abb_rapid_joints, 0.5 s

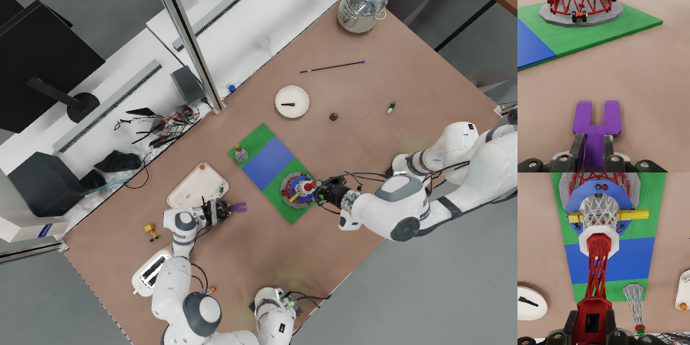R joints 41 -2 28 -110 -31 115 -96, 307 -1 383, 50 -1 -87, 2 100 0, 24. L joints 23 46 -28 -106 -27 113 142, 482 343 19, -47 -70 -55, -83 56 0, 17. Camera 409 205 1181, 10 -9 -99, -68 -74 0
T_ROB_R: MoveAbsJ [41.4,-2.4,27.6,-109.7,-31.0,114.9,-96.0], vmax, fine, tool0;
T_ROB_R: g_MoveTo 24.5;
T_ROB_L: MoveAbsJ [23.4,46.2,-28.0,-105.6,-26.7,112.8,141.6], vmax, fine, tool0;
T_ROB_L: g_MoveTo 17.1;

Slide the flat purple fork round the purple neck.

T_ROB_R: g_MoveTo 0.0;
T_ROB_L: MoveAbsJ [25.6,38.3,-30.9,-111.3,-29.8,111.9,139.6], vmax, fine, tool0;
T_ROB_L: g_MoveTo 0.3;
